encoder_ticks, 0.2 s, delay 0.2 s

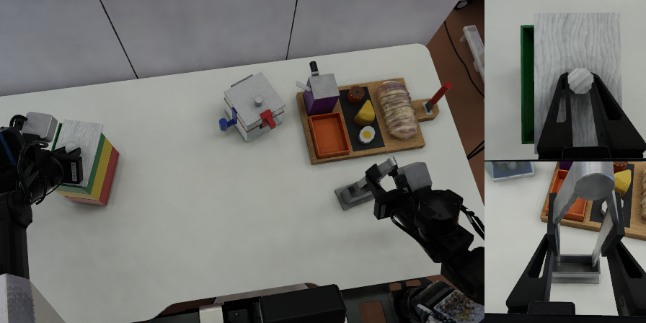R joints 26 64 -32 -5 -11 8, 262 -241 166, 86 19 -48, 21 -98 -1, 46. L joints 11 96 -88 39 -18 20, 387 354 201, 66 -19 -73, -28 -96 -1, 20. Camera 71 65 922, 32 -5 -95, -15 -99 0
2344,2777,1689,1994,1923,2138,46,2171,3145,1043,2494,1845,2280,20

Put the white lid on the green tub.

2344,2777,1689,1994,1923,2138,42,2211,3171,1029,2501,1822,2304,5
